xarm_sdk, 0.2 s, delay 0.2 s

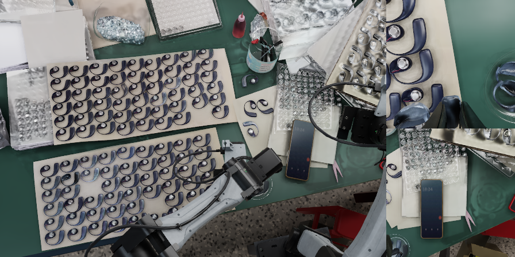R 234 -394 309, 44 -18 -88, -38 -93 0, 98. L 210 -111 72, 22 0 -97, -15 -99 -4, 13. Camera 62 19 1049, 30 -6 -95, -20 -98 0
right.set_servo_cartesian([234.4, -394.2, 308.5, 179.9, -28.2, -22.1])
right.set_gripper_position(850)
left.set_servo_cartesian([209.9, -111.2, 72.2, -177.8, -12.8, -9.4])
left.set_gripper_position(115)

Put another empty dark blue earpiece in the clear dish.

right.set_servo_cartesian([234.4, -394.2, 308.5, 180.0, -28.2, -22.1])
left.set_servo_cartesian([193.3, -206.2, 66.4, -182.3, -17.5, -4.0])
left.set_gripper_position(0)
